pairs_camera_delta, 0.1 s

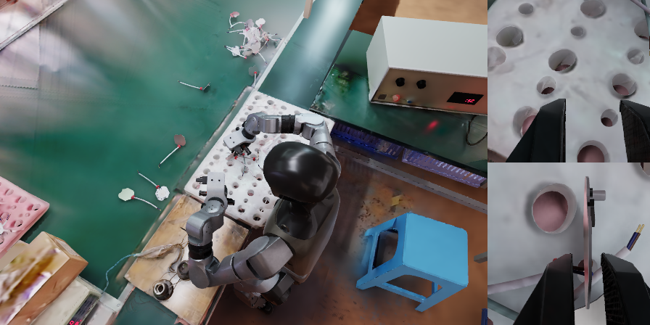R -33 -35 1086, -46 58 68, -56 -78 28, 9. L -73 73 919, 4 -38 93, 100 3 -3, 21. Camera 983, 0 -52 -86

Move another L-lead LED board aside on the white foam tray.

R: position x=+0 y=+0 z=-1 rotation rx=-0.1 ry=+0.0 rz=+0.1 grip=-9 | L: position x=+20 y=+9 z=-2 rotation rx=-0.8 ry=+2.3 rz=+3.6 grip=+1
